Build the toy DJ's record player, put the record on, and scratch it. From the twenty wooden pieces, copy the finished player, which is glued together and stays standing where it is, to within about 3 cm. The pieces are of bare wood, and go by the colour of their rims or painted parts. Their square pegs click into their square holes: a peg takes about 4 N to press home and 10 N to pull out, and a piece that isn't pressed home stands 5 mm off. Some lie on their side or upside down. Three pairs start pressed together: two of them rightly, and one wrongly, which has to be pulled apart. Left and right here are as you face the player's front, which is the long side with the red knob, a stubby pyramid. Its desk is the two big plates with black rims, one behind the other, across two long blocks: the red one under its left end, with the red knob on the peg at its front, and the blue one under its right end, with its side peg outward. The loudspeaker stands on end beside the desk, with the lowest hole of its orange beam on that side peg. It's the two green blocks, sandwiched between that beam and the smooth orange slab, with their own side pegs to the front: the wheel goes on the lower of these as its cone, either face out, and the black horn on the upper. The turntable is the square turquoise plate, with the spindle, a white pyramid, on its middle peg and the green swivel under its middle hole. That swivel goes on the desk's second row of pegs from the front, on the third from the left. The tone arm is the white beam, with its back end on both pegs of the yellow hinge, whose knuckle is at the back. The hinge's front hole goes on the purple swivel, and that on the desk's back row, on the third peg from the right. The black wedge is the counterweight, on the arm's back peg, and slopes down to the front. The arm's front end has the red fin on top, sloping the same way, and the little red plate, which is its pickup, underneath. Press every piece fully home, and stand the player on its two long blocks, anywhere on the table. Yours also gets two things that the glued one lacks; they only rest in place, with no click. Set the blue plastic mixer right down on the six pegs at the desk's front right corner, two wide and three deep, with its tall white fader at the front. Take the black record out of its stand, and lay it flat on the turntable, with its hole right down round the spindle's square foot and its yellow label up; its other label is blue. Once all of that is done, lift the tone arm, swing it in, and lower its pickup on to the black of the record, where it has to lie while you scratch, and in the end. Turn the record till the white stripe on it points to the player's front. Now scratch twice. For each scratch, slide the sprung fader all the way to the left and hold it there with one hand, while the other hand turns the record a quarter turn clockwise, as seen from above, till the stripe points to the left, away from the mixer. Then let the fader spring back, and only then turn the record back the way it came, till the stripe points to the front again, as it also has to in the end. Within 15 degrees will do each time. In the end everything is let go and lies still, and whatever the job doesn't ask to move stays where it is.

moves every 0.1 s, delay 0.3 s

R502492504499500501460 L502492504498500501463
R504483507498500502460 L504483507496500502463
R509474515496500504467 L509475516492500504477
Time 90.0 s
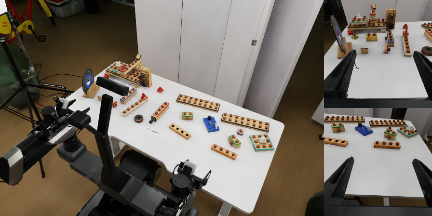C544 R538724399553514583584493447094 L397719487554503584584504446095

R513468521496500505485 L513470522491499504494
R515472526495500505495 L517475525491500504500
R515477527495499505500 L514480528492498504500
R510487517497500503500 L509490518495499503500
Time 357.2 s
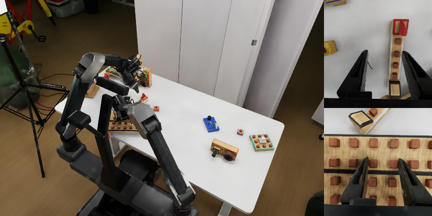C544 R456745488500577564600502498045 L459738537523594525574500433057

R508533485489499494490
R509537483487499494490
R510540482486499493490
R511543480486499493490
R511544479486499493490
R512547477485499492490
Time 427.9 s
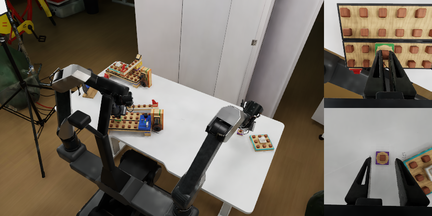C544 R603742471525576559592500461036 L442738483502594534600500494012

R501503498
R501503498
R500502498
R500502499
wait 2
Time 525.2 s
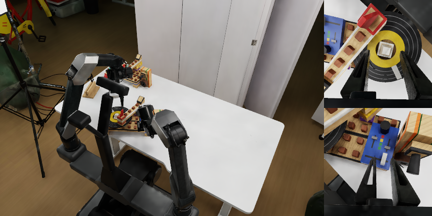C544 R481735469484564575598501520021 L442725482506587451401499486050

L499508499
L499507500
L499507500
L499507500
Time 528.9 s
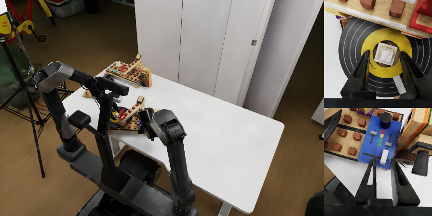C544 R481740470484565575598501520021 L441736482550586490482499402050

L491511496499482506500
L491511496499482506500
L490511495499482506500
L490511495499490506500
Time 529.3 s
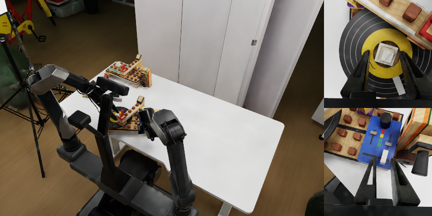C544 R481740470484565575598501520021 L441736482551586504511499401050

L490511495499498506500
L490511495498500506500
L490511495498500506500
L490511495498500506500
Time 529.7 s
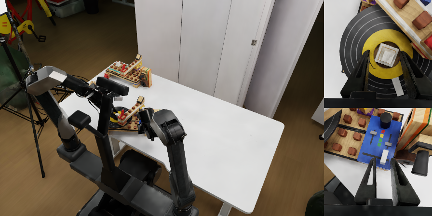C544 R481740470484565575598501520021 L441736483549586513527500404050

L490511495498500506500
L490511495498500505500
L490511495497501505500
L490511495497501506500
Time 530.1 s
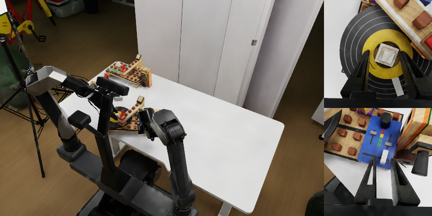C544 R481740470484565575598501520021 L441736482549586514527500404050

L490511495497500506500
L490511495497500506500
L495502497499500503500
L500493499500500501500
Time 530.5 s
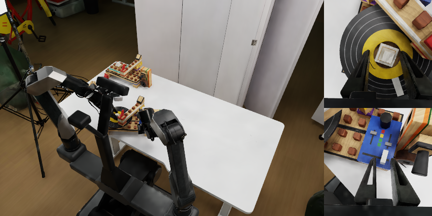C544 R481740470484565575598501520021 L441736482549586514527500404050

L501491499500509500500
L501493499500517500500
L500496503499517500500
L500499503499516500500
L500501503499516501500
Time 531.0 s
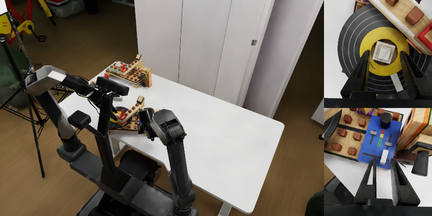C544 R481740470484565575598501520021 L441734481549587507513500401050

L499501502499517501500
L500501502499517500500
L500501502499517500500
L500501502499517501500
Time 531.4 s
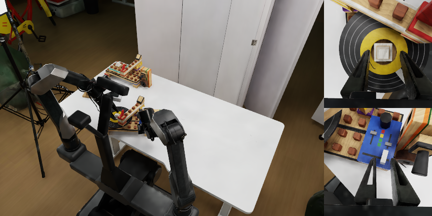C544 R481740470484565575598501520021 L441733481550586493486500401050

L500501503499517501500
L500500502499518501500
L500501502499517501500
L501504502499517501500
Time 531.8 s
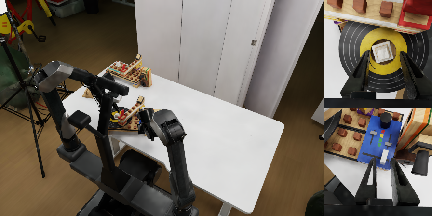C544 R481740470484565575598501520021 L441733481546586480459500409050

L501508502499518501500
L500510501499510502500
L498510501
L498506500
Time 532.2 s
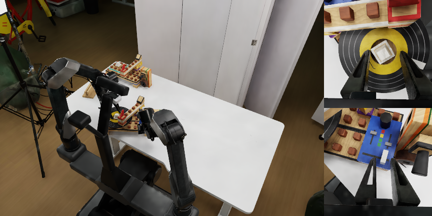C544 R481740470484565575598501520021 L441734481539587468436501423050

L497506500499499502500
L496508500499499504500
L495508499499492504500
L495508499500484504500
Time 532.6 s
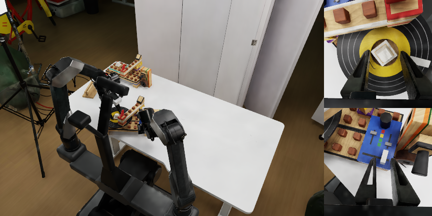C544 R481740470484565575598501520021 L441736481538586467435500424051

L494508499501482504500
L494509499501482504500
L494509499500481504500
L493509498500481504500
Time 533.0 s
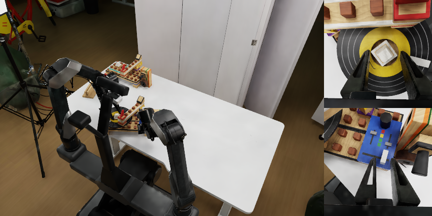C544 R481740470484565575598501520021 L441736481544586474450499413051

L492510498500482505500
L492510497500482505500
L492510497500482505500
L491511497500482505500
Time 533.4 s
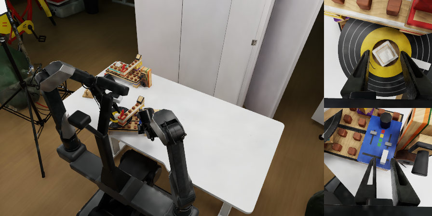C544 R481740470484565575598501520021 L441736482549586487476499403051

L491511496499482506500
L490511496499482506500
L490511496499482506500
L490512496499482506500
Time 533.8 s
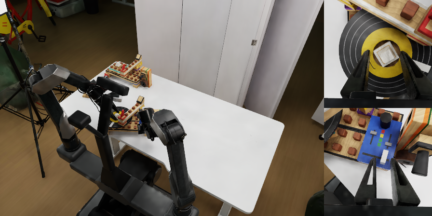C544 R481740470484565575598501520021 L441736482551586501504499400051

L490512495499491506500
L490511495499499506500
L490511495498500506500
L490512495498500506500
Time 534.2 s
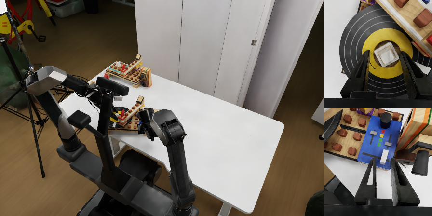C544 R481740470484565575598501520021 L441736483550586513527499404051

L490511495498500506500
L490511495498500506500
L490512495498500506500
L490511495497500506500
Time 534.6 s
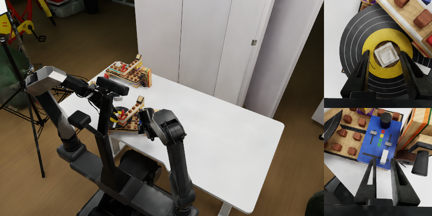C544 R481740470484565575598501520021 L441736482549586513527500404051

R492500501 L490511495497500506500
R485500501 L490512495498500506500
R484500501 L490511495498500506500
R486500501 L490511495497501506500
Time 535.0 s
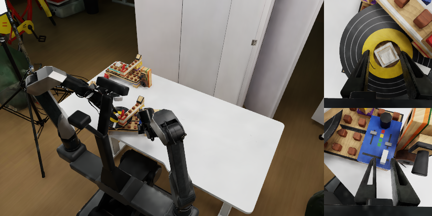C544 R480740470484565575598501520021 L441736482549586514527500404051

R488500501 L490512495497501506500
R488500501 L490512495497500506500
R489500501 L490511495497500506500
R491500501 L490511495497500506500
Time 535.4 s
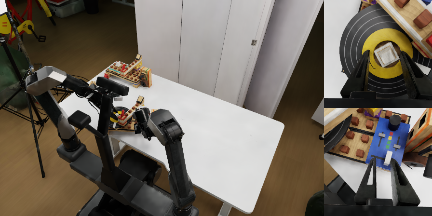C544 R476740470484565575598501520021 L441736482549586514527500404051

R491500501 L490512495497500506500
R491500501 L490512495497500506500
R491500501 L490511495497500506500
R494500501 L490511495497500506500
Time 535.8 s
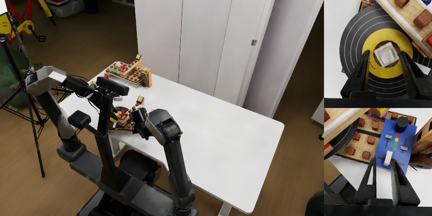C544 R473740470484565575598501520021 L441736482549586514527500404051

R496500500 L490512495497500506500
R497500500 L490512496497500506500
R497499500 L490511495497500506500
R497499500 L490511495497501506500
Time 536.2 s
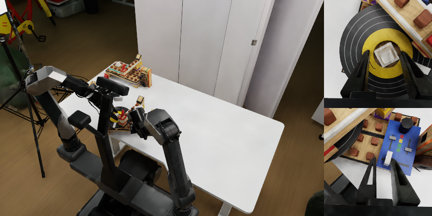C544 R472740470484565575598501520021 L441736482549586514527500404051

R497499501 L490512495497501506500
R498499501 L490512495497500506500
R498500500 L490511495497500506500
L490511495497500506500
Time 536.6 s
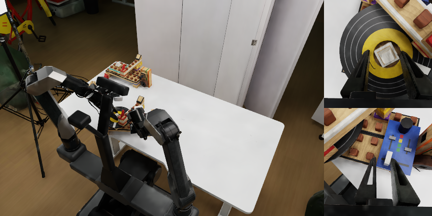C544 R472740470485565575598500520021 L441736482549586514527500404051

L490511495497500506500
L491511495497508506500
L491511495497516506500
L491511496497518505500
L491511497496517505500
L491510497496517506500
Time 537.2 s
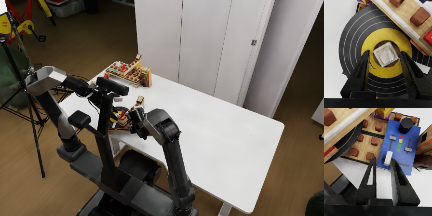C544 R471740470485565575598500520021 L441735482551586508515501401051

L492510497496517506500
L492510497496517505500
L492509498497517505500
L492509498497517506500
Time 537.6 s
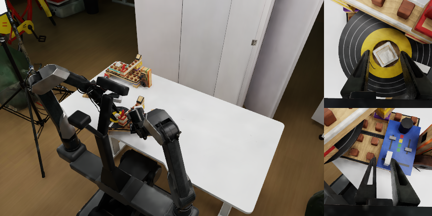C544 R471740470485565575598500520021 L441735482551586494487501401051

L493509498497517506500
L494508499497517505500
L494508499497517505500
L494508500497517505500
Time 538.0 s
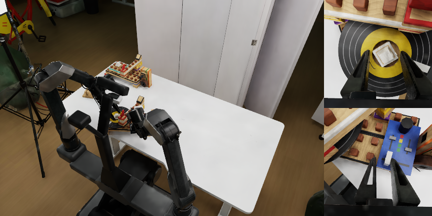C544 R471740470485565575598500520021 L441735482548586481460502408051

L495507500498517505500
L495507500498517505500
L495507500498518505500
L496507501498518504500
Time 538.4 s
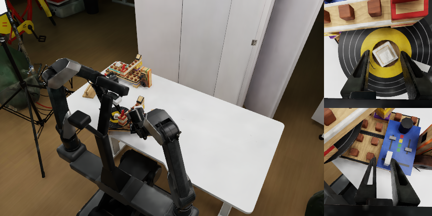C544 R471740470485565575598500520021 L441735481541586469437502422051

L496507501498517504500
L497507501499517504500
L497507502499518504500
L497507502500519504500
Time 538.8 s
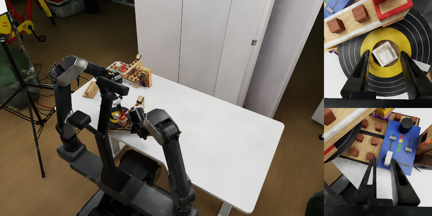C544 R471740470485565575598500520021 L441735481531586460418502442051

L498507503500519504500
L498507502500519504500
L499507502500519504500
L499507502501511503500
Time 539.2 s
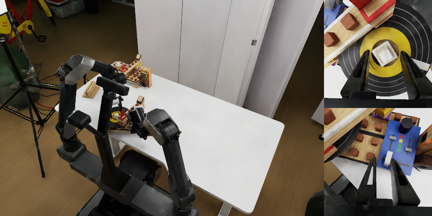C544 R471740470485565575598500520021 L441735482519586453406502466051

L499507502501503503500
L499507502501502503500
L499507502501502502500
L499506502
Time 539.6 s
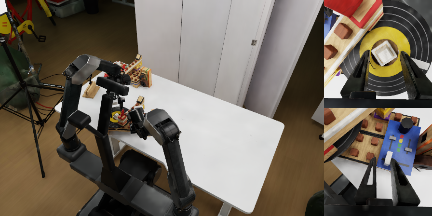C544 R471740470485565575598500520021 L441736482511586450402501481051

L499507502
L498507502
L499506502
R509500500 L499506502
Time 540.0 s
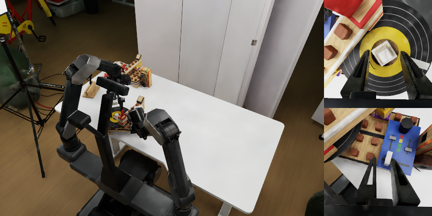C544 R471740470485565575598500520021 L441736482510586451402501481051

R519500499 L499507502
R518499499 L499507502
R522501498 L499506502
R521499498 L499506502
R523500498 L499507502
R517499498 L499507502
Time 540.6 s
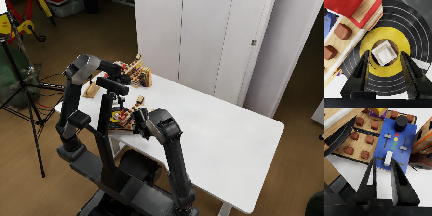C544 R475741470482565574598502522021 L441736482510586451402501481051

R512499499 L498507502
R509500499 L499506502
R508500499 L499506502
R508500499 L499507502
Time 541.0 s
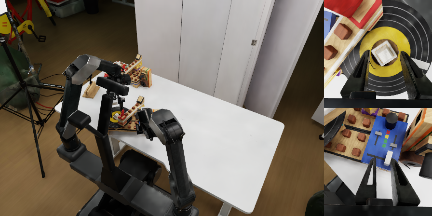C544 R479741470482565574598502522021 L441736482510586451402501481051

R508500499 L498507502500493503500
R507500499 L498507502500485503500
R505500499 L498507501500482502500
R504500499 L497507500501482502500
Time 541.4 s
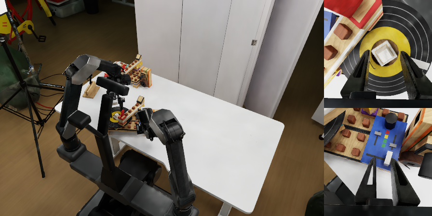C544 R479741470483565574598502521021 L441736482511586451403500478051

R503500499 L497507500501482502500
L497507500500482502500
L496507500500482502500
L496507500500482502500
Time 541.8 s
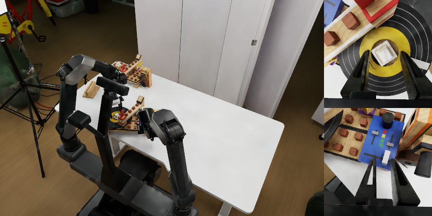C544 R480741470483565574598501521021 L441736481524587456412500452051

L496507500500482502500
L495507499500481503500
L495508499500481503500
L495508499501482503500
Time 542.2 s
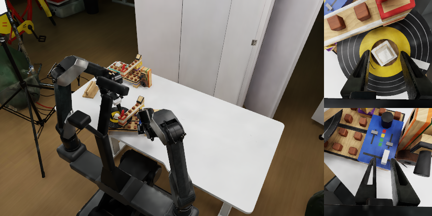C544 R480741470483565574598501521021 L441736481535586464429499430051

L494508499501482504500
L494509499501482504500
L493509499500482504500
L493509499500482504500
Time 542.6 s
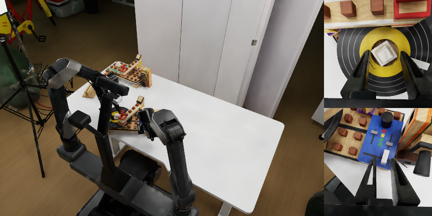C544 R480741470483565574598501521021 L441736481544586474451499413051

L493510498500482505500
L492510497500482505500
L491510497500482505500
L491511496500482506500
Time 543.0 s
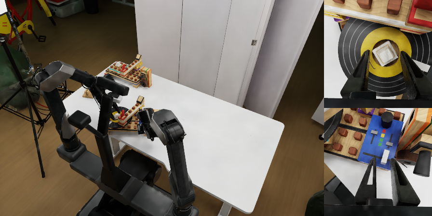C544 R480741470483565574598501521021 L441735482550586487477499403051

L491511496499482506500
L491511496499482506500
L490511496499482506500
L490512495499483506500
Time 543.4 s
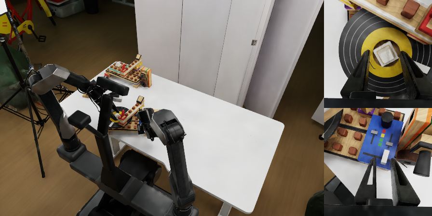C544 R480741470483565574598501521021 L441736482551586501505499400051

L490512495499491506500
L490512495499499506500
L490511495498500506500
L490511495498500506500
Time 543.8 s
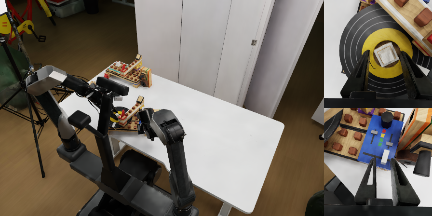C544 R480741470483565574598501521021 L441736482549586513527499404051

L490512495498500506500
L490512496498500506500
L490511496497500506500
L490512495497500506500
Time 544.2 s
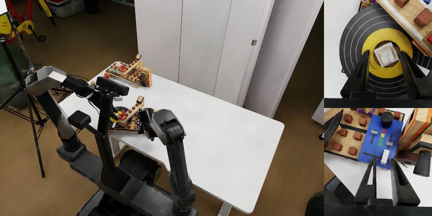C544 R480741470483565574598501521021 L441736482549586514527500404051

R491500501 L490512495498500506500
R483500501 L490511495498500506500
R476499502 L490512496497500506500
R477501502 L490512496497500506500
R484501501 L490512496497500506500
R487501501 L490512495497501506500
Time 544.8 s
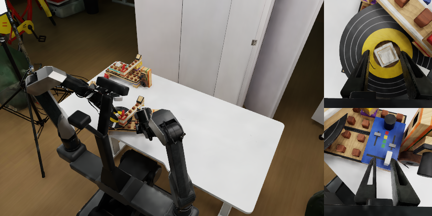C544 R477740470485565575598501520021 L441736482549586514527500404051

R488501501 L490511495497500506500
R489500501 L490512495497500506500
R493500500 L490512495498500506500
R496500500 L490511495497508506500
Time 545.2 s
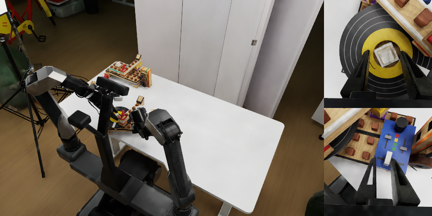C544 R473740470484565575598501520021 L441736482549586514527500404051

R496500501 L491511495497515506500
R496500501 L491511496496517506500
R496500501 L491511497496517505500
R497500500 L491511497496516505500
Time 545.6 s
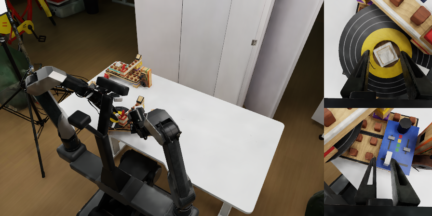C544 R472740470485565575598500520021 L441735482551586508515501401051

R498501500 L492510498497516506500
L492510498497517506500
L492509498496517505500
L493509498496516505500
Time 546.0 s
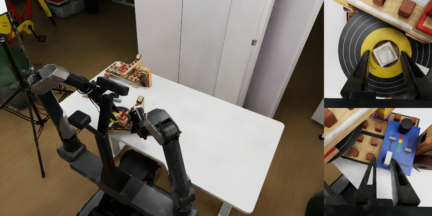C544 R472740470485565575598500520021 L441735482551586495488501401051

L493509498497516506500
L493509499498516505500
L494508499497517505500
L494508499497517505500
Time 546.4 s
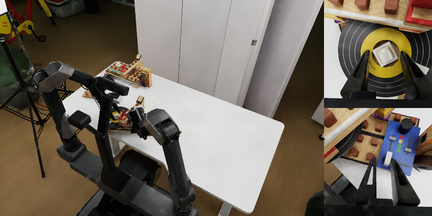C544 R472740470485565575598501520021 L441735482548586482462502407051

L495508500498516505500
L495507500498517505500
L495507500498517505500
L496507501498517505500
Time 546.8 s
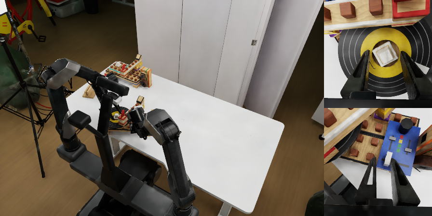C544 R471740471485565575598501520021 L441735481542586471439502421051

L496507501499517504500
L497507501499517504500
L497507502499517504500
L497507502499518504500
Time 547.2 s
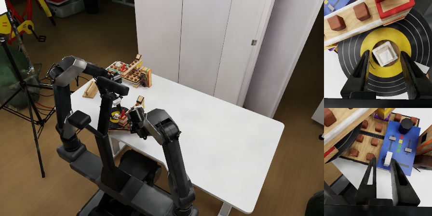C544 R471740471485565575598501520021 L441735481532586461421502439051

L498507502500518504500
L498507503500518504500
L498507502500519504500
L499507502500511503500
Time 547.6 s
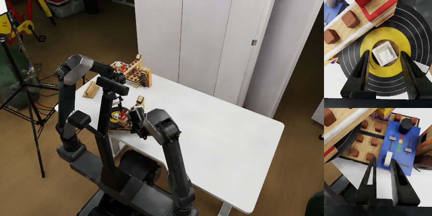C544 R471740471485565575598501520021 L441735482521586454408502461051

L499507502501503503500
L498507502501501503500
L498507502501501503500
L498507502
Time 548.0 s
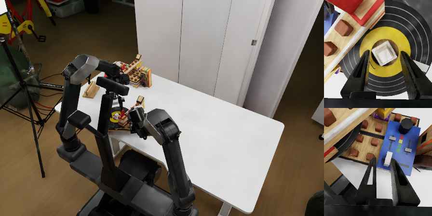C544 R471740471485565575598501520021 L441736482513586451403501476051

L498507502
L498507502
L498507502
R509500499 L498507502
R518500498 L498507502
R518499499 L498507502
R522499499 L498507502
R521497500 L498507502
R522497499 L498507502
